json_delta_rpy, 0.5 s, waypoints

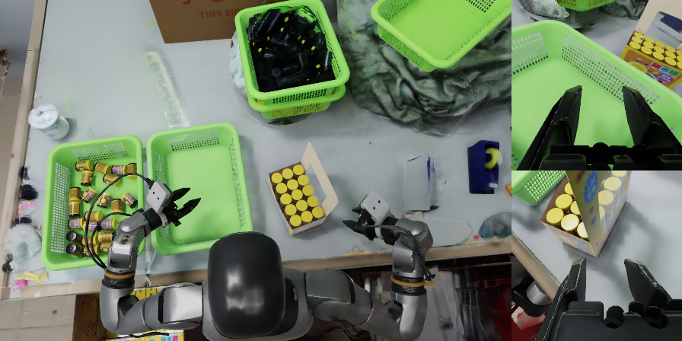R 172 -253 137, 45 53 -71, 67 -73 -12, 37. L 261 140 146, 54 -75 -38, -75 -64 19, 37. Camera -21 -8 1009, 36 -2 -93, -9 -100 -1

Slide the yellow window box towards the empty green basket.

{"right": {"position": {"x": -25.1, "y": 34.5, "z": 0.9}, "rotation": {"roll": 1.0, "pitch": 1.2, "yaw": 8.7}, "grip": 0.02}, "left": {"position": {"x": 63.7, "y": -111.2, "z": -32.8}, "rotation": {"roll": 2.5, "pitch": -1.0, "yaw": -19.6}, "grip": 0.03}}
